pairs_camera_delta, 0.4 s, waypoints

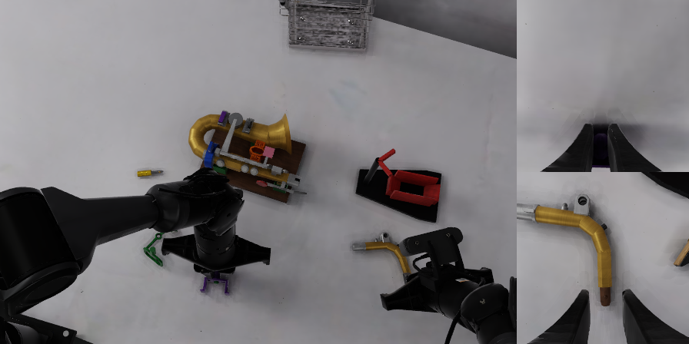R 248 166 852, -12 -2 99, 97 -22 12, 21. L -66 160 883, -3 57 82, 100 9 -3, 10. Camera 899, 0 -34 -94

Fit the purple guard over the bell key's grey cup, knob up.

R: position x=+0 y=+0 z=+0 rotation rx=+0.0 ry=+0.0 rz=+0.0 grip=+1 | L: position x=+0 y=-24 z=-26 rotation rx=+3.1 ry=+4.0 rz=-3.0 grip=-10
